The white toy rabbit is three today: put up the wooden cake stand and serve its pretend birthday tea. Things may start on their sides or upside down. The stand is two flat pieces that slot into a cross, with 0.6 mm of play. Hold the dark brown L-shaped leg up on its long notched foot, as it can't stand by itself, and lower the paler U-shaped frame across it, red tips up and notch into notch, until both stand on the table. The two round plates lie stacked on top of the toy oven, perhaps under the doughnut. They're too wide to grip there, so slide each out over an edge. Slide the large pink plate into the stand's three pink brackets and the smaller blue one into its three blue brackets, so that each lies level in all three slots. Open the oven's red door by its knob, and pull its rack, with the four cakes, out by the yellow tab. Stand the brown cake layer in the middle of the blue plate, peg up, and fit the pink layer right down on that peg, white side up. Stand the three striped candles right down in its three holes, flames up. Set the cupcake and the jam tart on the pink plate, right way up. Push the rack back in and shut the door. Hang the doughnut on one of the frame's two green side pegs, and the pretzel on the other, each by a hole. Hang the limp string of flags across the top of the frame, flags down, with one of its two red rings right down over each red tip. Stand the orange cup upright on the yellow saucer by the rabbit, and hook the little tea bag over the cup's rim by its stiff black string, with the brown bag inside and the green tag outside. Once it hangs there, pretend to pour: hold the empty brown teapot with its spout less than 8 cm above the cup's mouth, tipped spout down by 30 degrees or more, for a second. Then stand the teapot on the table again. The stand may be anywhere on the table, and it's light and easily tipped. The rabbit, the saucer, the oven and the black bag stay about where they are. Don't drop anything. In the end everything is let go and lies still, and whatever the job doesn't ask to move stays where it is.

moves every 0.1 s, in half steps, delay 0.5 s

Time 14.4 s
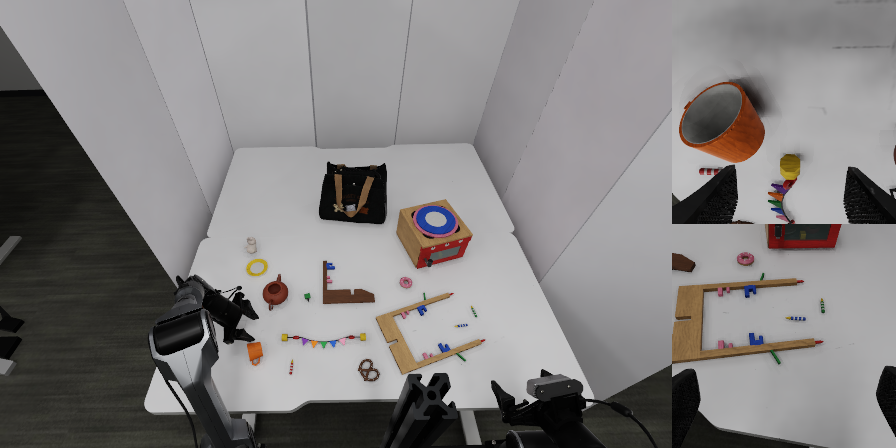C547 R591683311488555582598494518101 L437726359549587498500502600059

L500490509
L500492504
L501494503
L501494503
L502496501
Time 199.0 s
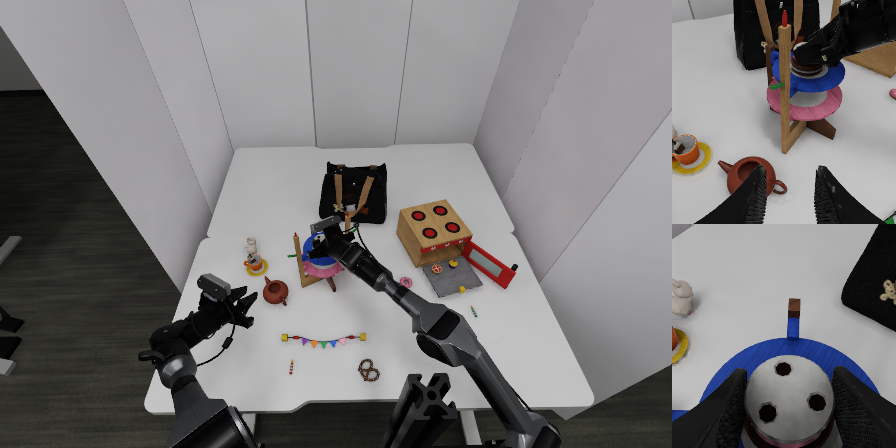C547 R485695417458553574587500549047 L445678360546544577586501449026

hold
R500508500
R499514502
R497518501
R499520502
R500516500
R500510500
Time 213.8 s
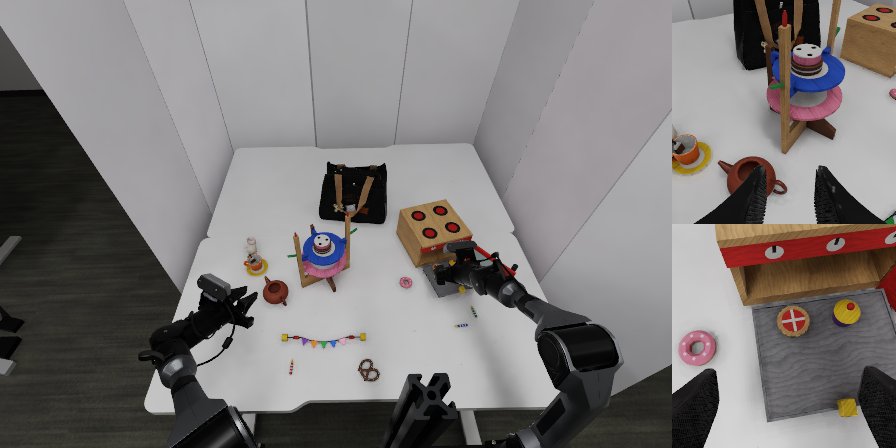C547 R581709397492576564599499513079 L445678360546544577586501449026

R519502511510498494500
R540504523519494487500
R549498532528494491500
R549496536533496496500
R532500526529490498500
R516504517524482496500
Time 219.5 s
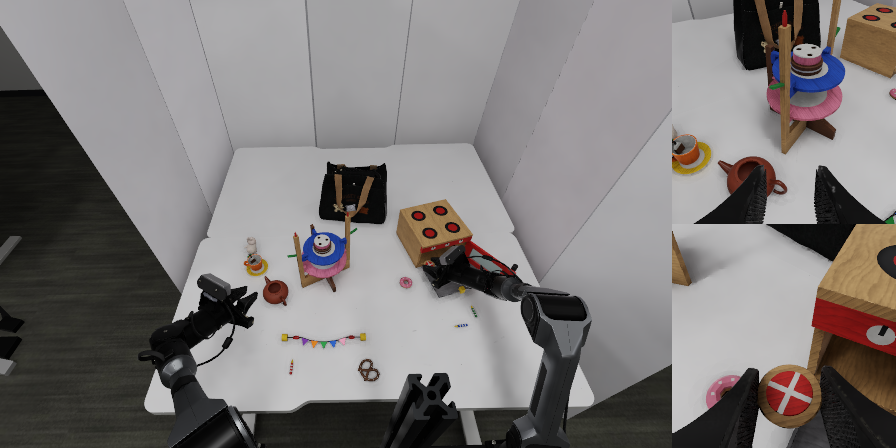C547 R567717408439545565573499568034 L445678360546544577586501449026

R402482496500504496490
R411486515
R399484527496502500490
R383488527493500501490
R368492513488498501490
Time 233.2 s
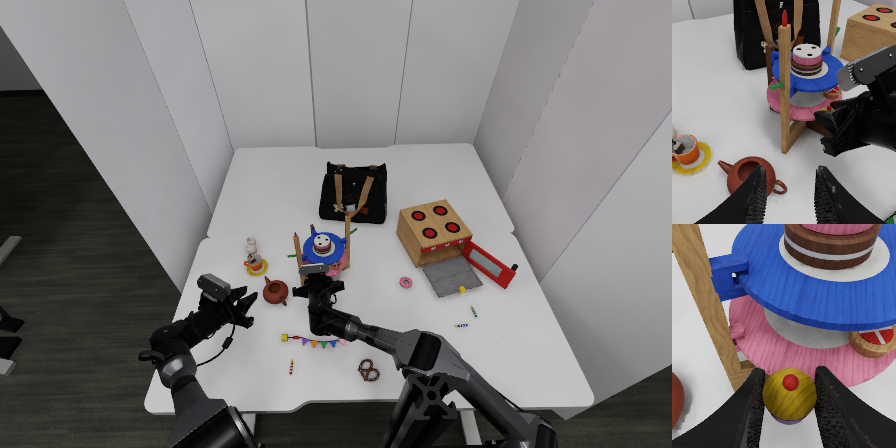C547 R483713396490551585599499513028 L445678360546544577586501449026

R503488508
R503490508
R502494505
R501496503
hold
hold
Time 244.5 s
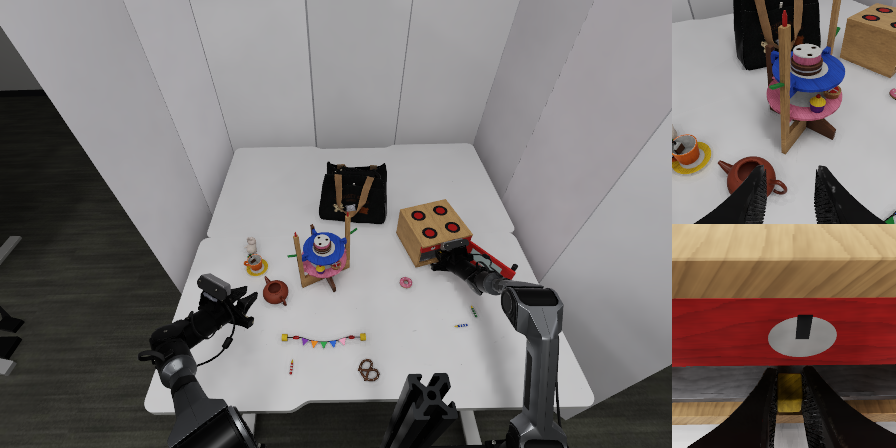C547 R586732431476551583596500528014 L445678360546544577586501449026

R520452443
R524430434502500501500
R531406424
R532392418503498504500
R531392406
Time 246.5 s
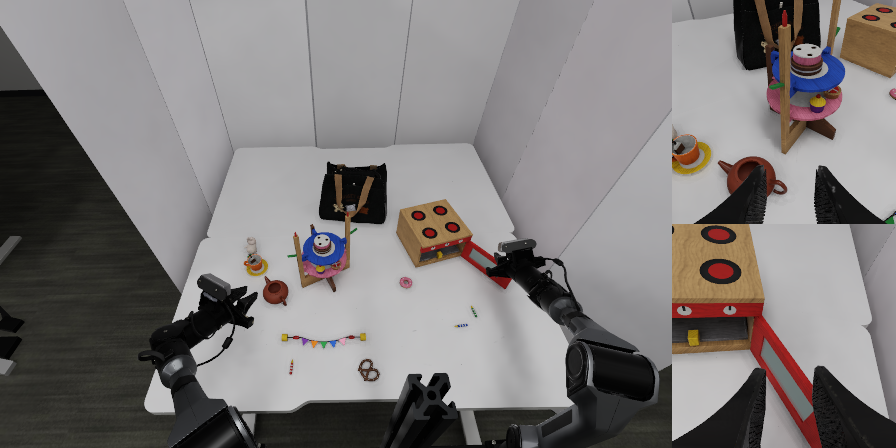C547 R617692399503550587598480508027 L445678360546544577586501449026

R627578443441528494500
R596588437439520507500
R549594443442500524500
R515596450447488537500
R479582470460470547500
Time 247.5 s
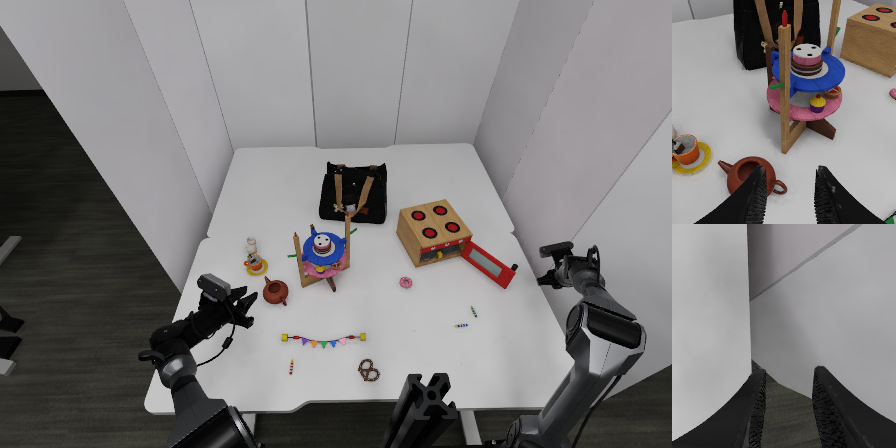C547 R663716391532586539593464501027 L445678360546544577586501449026

R448466544540446537500
R455456543545450532500
R467456533542460524500
R477460525535470519500
R489474510523484513500
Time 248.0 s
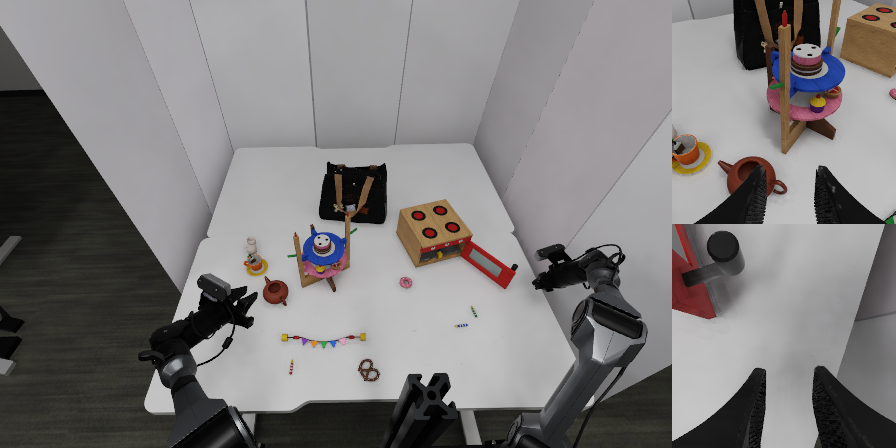C547 R651722395486590540593498536027 L445678360546544577586501449026

R495488502512492508500
R498496495504496506500
R501500494
R501500494
R501500494
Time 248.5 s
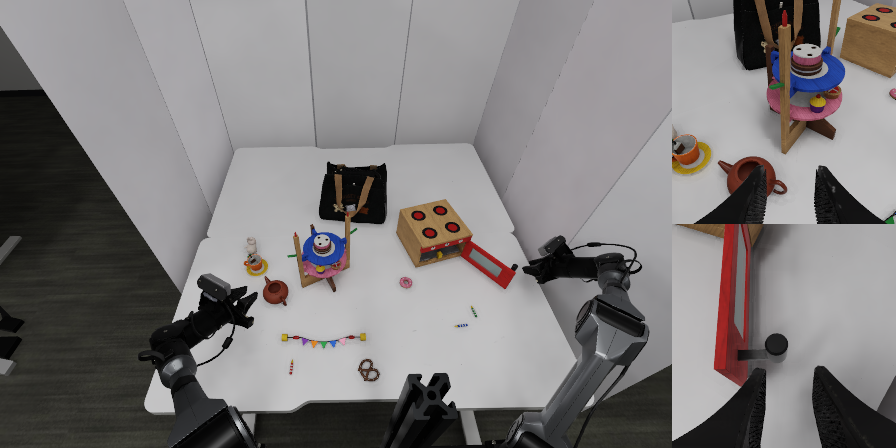C547 R644715404458572555579500561027 L445678360546544577586501449026

R503500495
hold
hold
hold
hold
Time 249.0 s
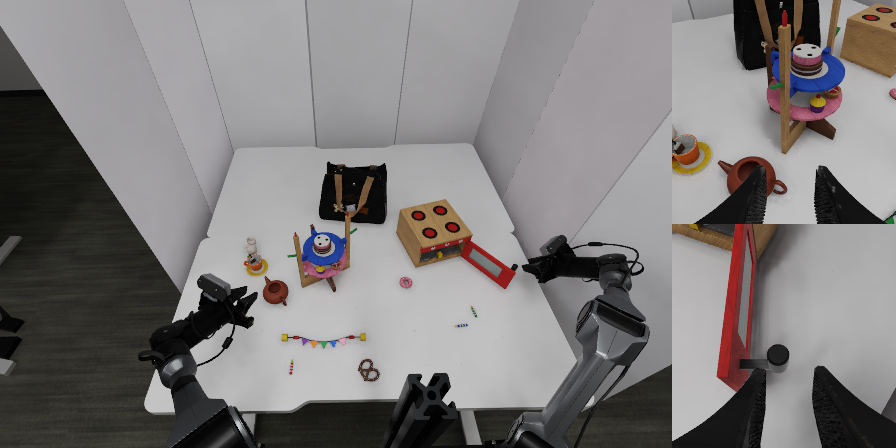C547 R644714404455570556578500563027 L445678360546544577586501449026

hold
R494500495500504500500
R489500490500508500500
R491498491501508498500
R498494499502506496500
R500492504
R500492504
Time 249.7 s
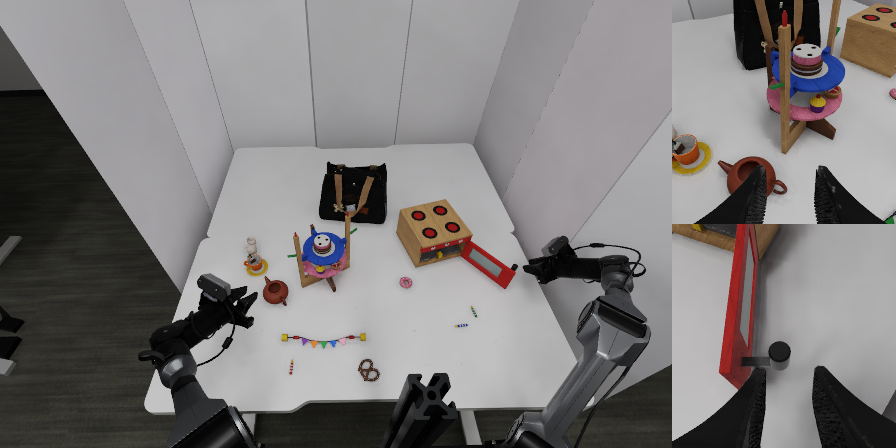C547 R644714403454569556578501563027 L445678360546544577586501449026

R500494504
R500494504
R498494504
hold
hold
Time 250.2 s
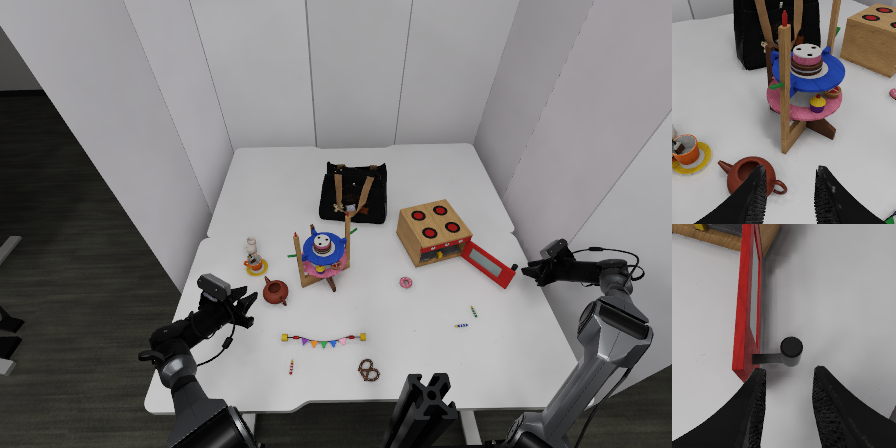C547 R642715402455569556579502561027 L445678360546544577586501449026

hold
hold
hold
hold
hold
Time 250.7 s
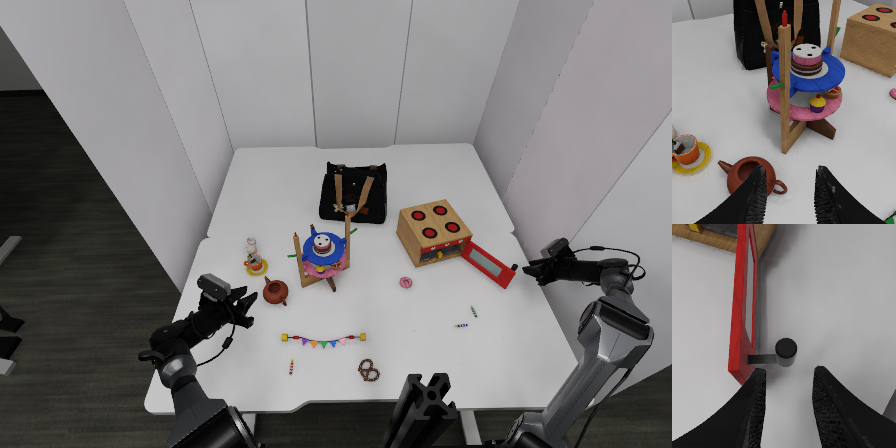C547 R643714402457569557580500560027 L445678360546544577586501449026

hold
R494514508
R485528517
R480538524
R476546526
R478548527
R480544528
R489532519
R497518512
R501506507
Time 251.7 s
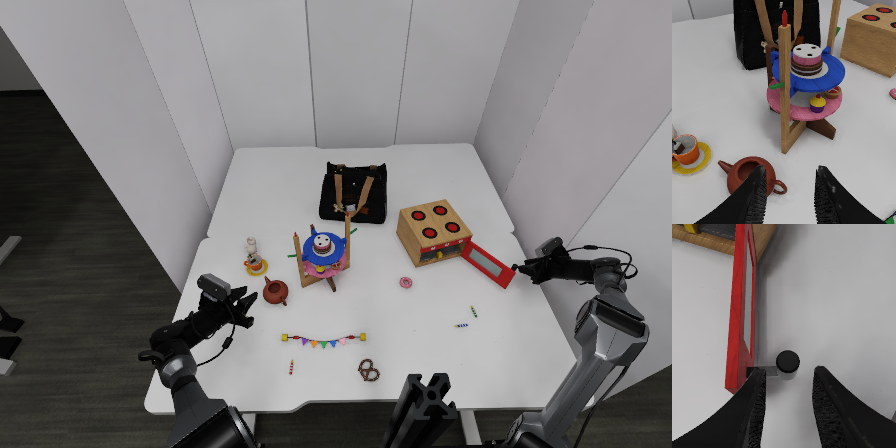C547 R641716405457569558580500560027 L445678360546544577586501449026

R505502504
R505502504
R505504504
R502504501500500500482
R500502500500500500482
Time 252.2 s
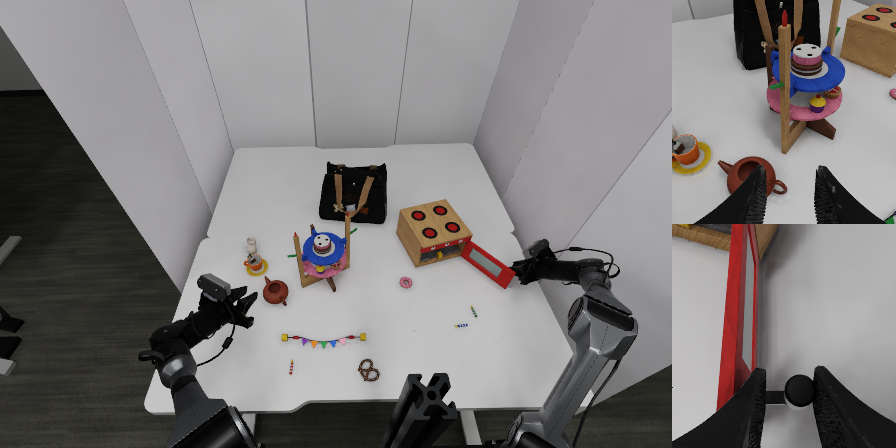C547 R637723408456570557580501560027 L445678360546544577586501449026

R500500500500500500491
R500500500500500500493
R500500500500500500493
R500500500500500500493
hold
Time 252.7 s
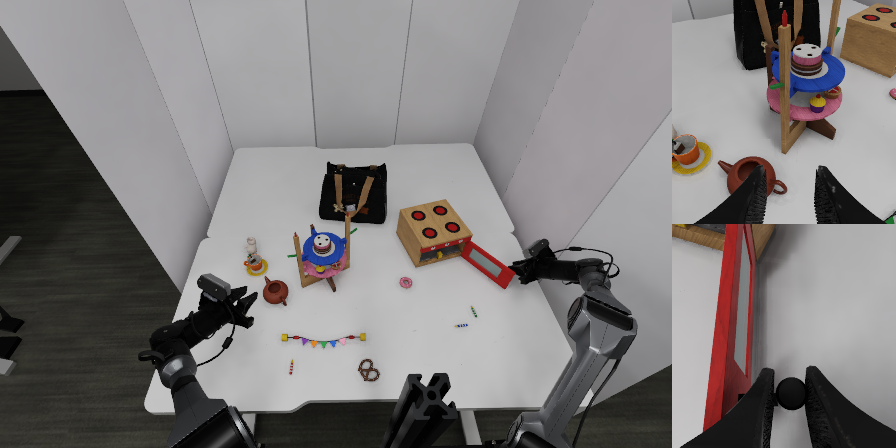C547 R637723409456570557580500560017 L445678360546544577586501449026

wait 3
R490500489500504500490
R482500478498508499490
R466502464498512499490
R458502458496514498490
R439504451495516497490
R425504447495518497490
R412504452495518497490
R405504457495516497490
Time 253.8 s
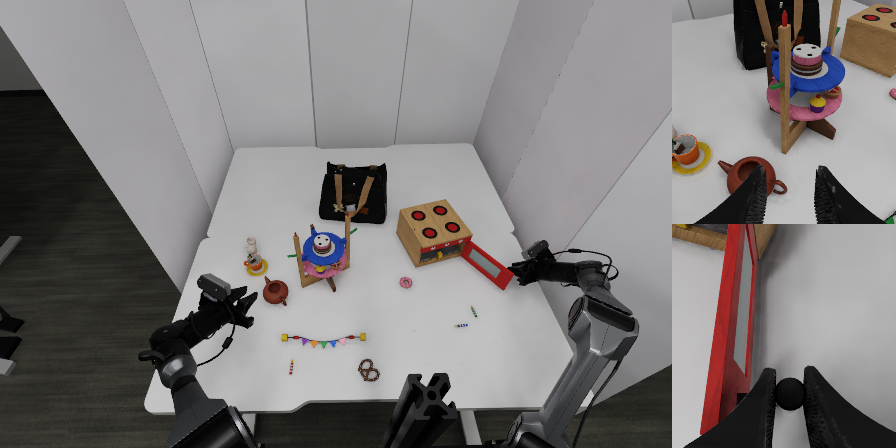C547 R635723407458570559582500558016 L445678360546544577586501449026

R402504469494514499490
R398504478494512499490
R396502491494512499490
R397502502494512499490
R402502516494514499490
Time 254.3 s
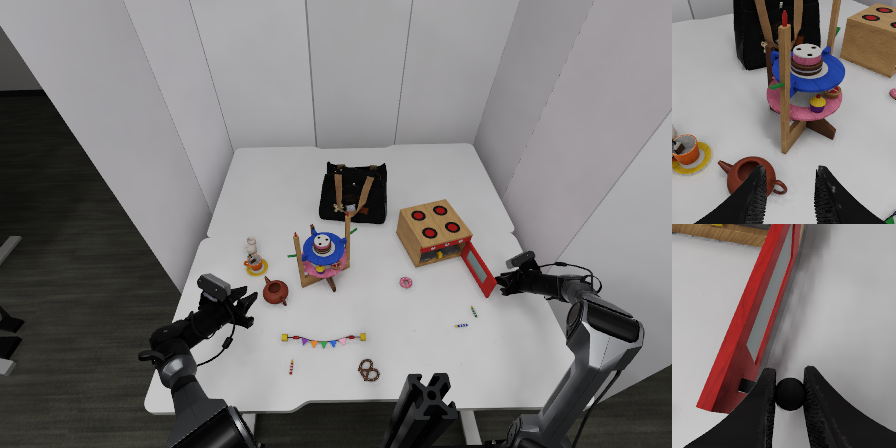C547 R622723398467572561588500547016 L445678360546544577586501449026

R407502523494516499490
R415500535494520499490
R419500546494520499490
R426498554496520500490
R452498541498516499490
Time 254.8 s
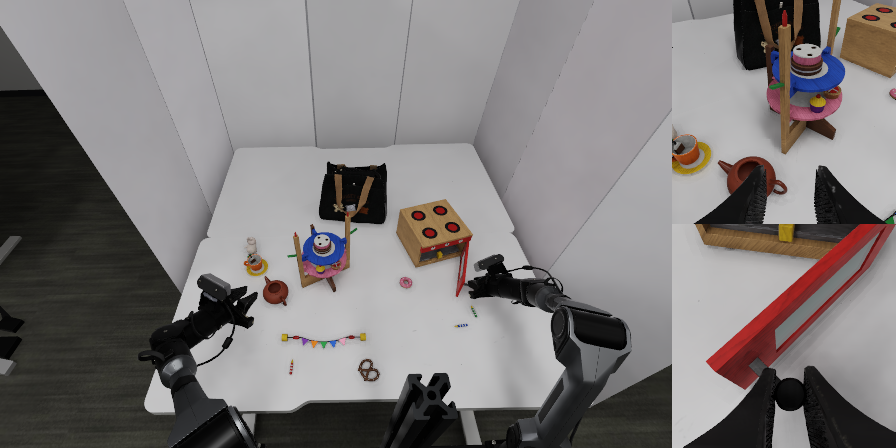C547 R600723395472575560591500542016 L445678360546544577586501449026

R457498539497516501490
R468498531497510501490
R468498536497514501490
R469500538496514500490
R470500539496516500490
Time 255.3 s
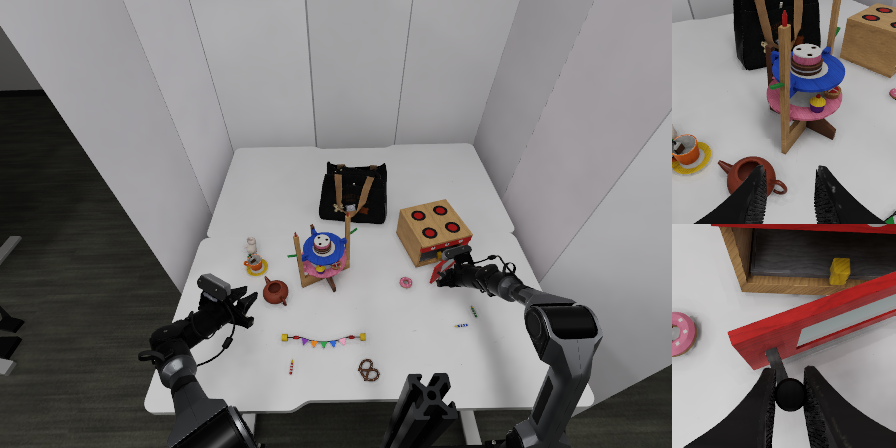C547 R582723404480577560595500532016 L445678360546544577586501449026

R477500535496514500490
R487500518496510498490
R495500506496506498490
hold
hold
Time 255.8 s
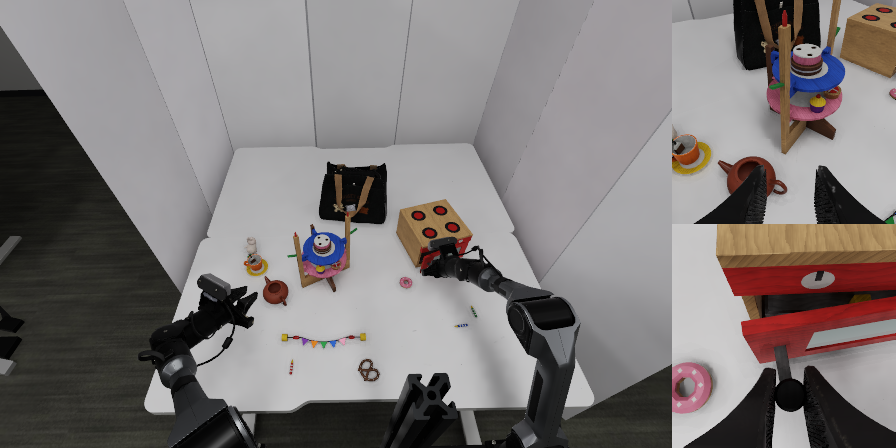C547 R575723412485578561597500523016 L445678360546544577586501449027

hold
hold
R498500499500500500515
R498502499500500500515
R500500500500500500510
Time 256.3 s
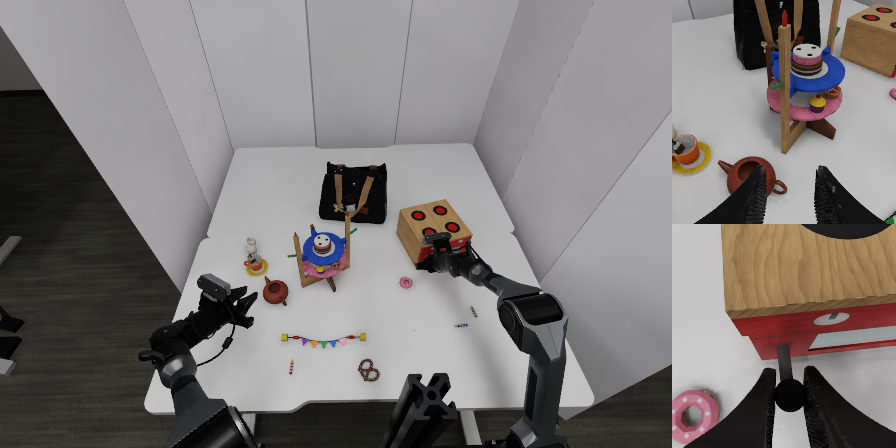C547 R572723415489579560598500518016 L445678360546544577586501449027

hold
R505484489
R507466475
R506454463502498501500
R504450460
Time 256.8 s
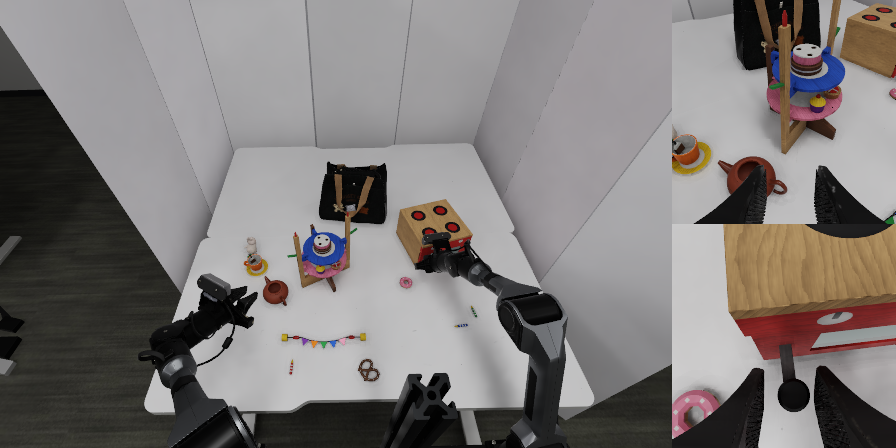C547 R572723415489579560598500517029 L445678360546544577586501449027

R478464463510490502500
R453480464516486508500
R433512464524482509514
R430532465528482511514
R443548466529486509521
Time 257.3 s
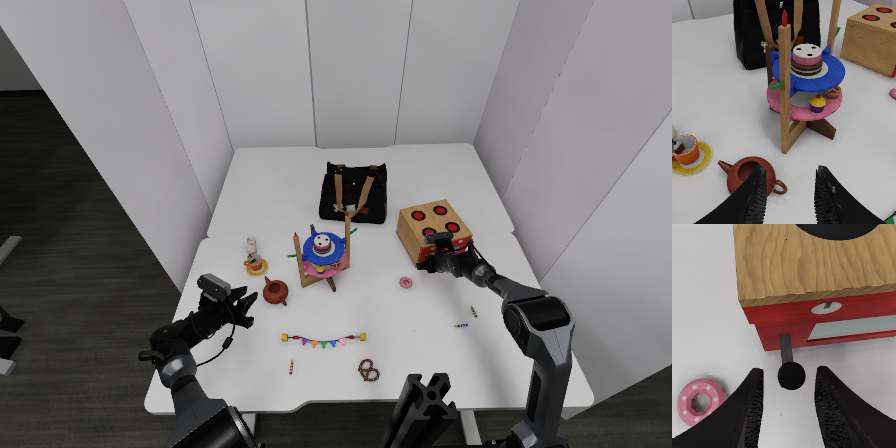C547 R573719412489579560598500518029 L445678360546544577586501449027

R456556471526490506515
R475554473522494504508
R487548472519498502500
R495526482513500502500
R499508493508500502500
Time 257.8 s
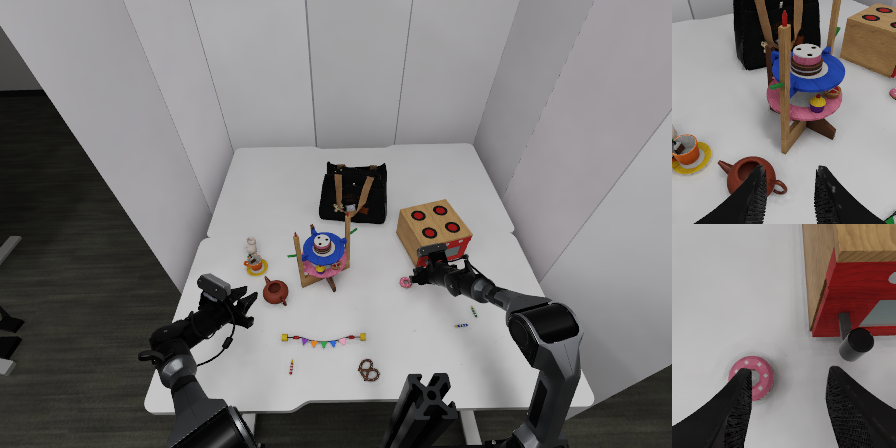C547 R562720404479571567596502529046 L445678360546544577586501449027

hold
R504500500
R505500498
R505500498
R505502498
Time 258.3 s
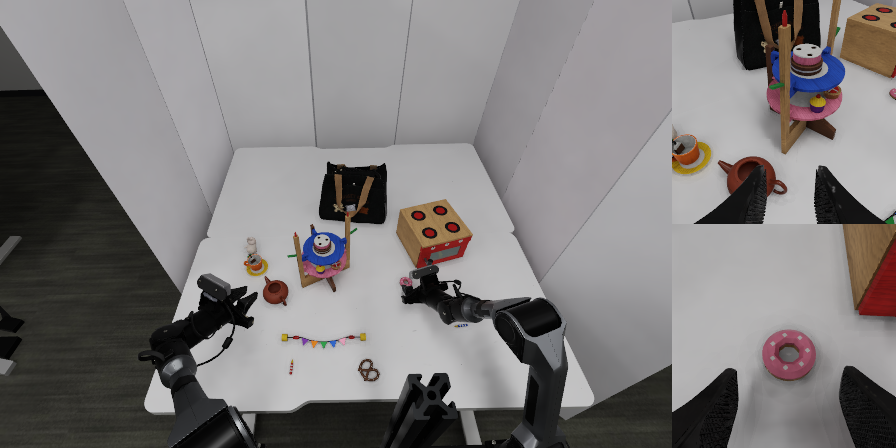C547 R557730398474563573594500533058 L445678360546544577586501449027

hold
hold
hold
hold
R496512518
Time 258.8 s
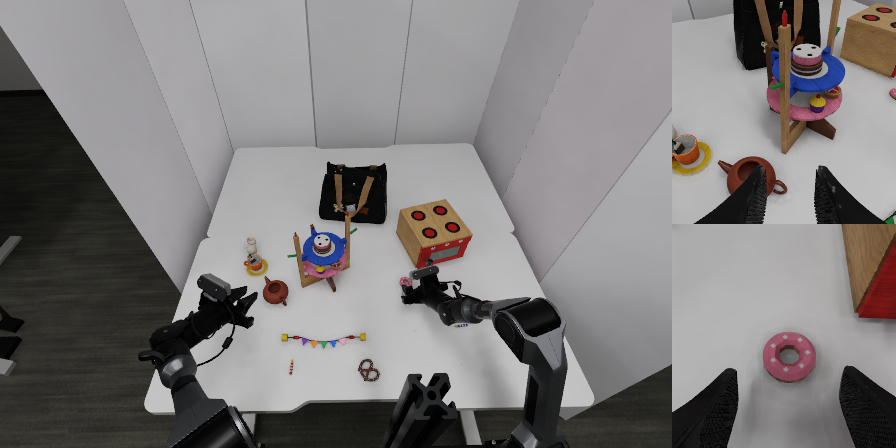C547 R557730398474561574594500533058 L445678360546544577586501449027

R491524538
R488532549
R489530552
R491528542
R494526537
R496514522
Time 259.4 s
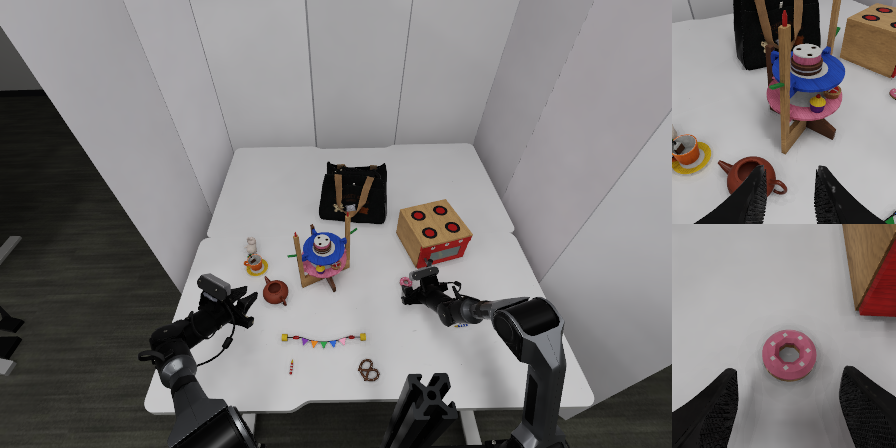C547 R557731399474562574594500533058 L445678360546544577586501449027

R499504515
R502496510
R502494510
R502494510
R500494509
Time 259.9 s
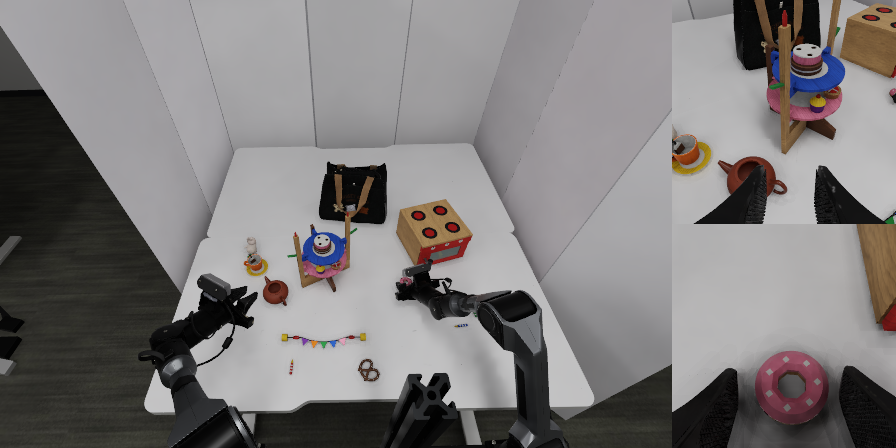C547 R554739406474562574594500533058 L445678360546544577586501449027

R502496505
hold
hold
hold
hold
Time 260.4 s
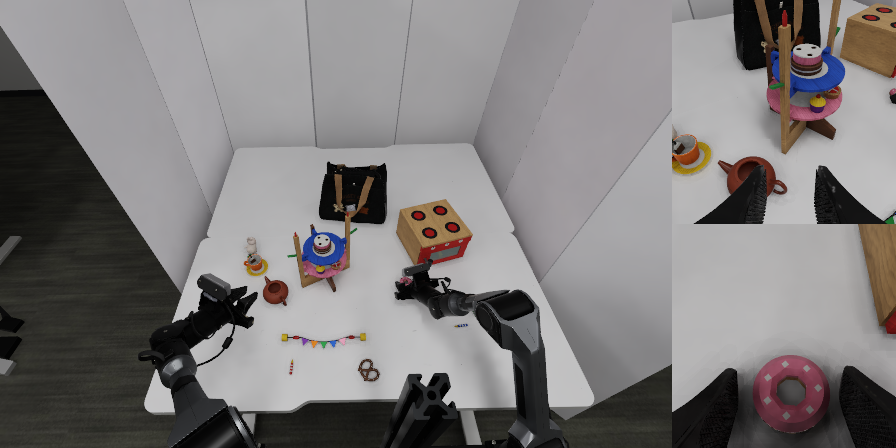C547 R554739408474562574594500533058 L445678360546544577586501449027

hold
R500502500500502500473
R501504498500502500473
R501476498500502500486
R501446498500502500491
R511424496493512510491
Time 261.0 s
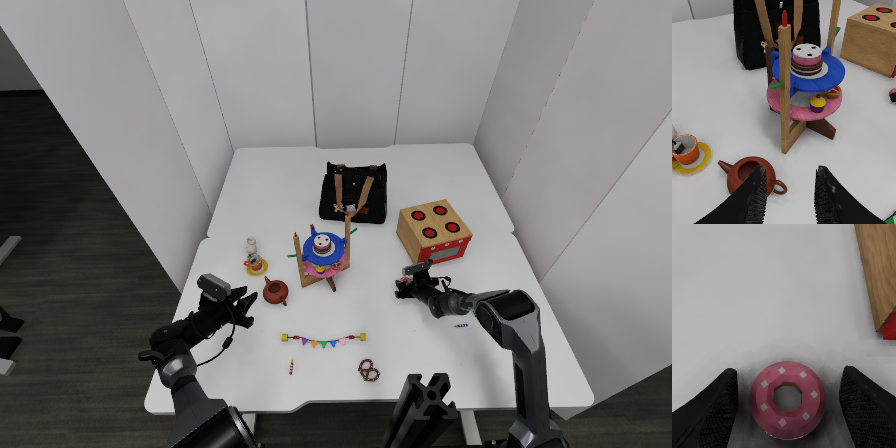C547 R554739408474561575594500533058 L445678360546544577586501449027

R520410496489522519491
R527406490481530526490
R529404485477532531490
R522412477477524531490
R512420470481516526490
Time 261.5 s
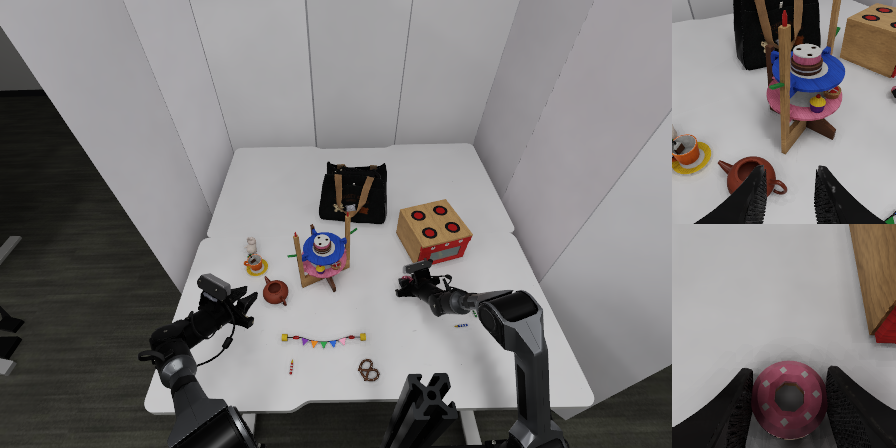C547 R555735408474562574595501532041 L445678360546544577586501449027

R497420468479514534490
R484414468476516546490
R462408487470518559490
R445408503468518567490
R430428536470512568490
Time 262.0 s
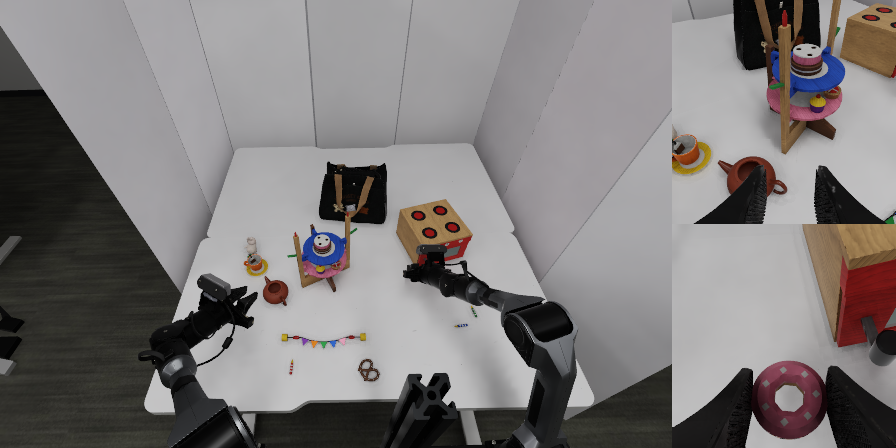C547 R559717406476567570597520513041 L445678360546544577586501449027

R421448560472508564490
R413474581479498559490
R409488585482494558490
R405488584488486558490
R404482581491482562490
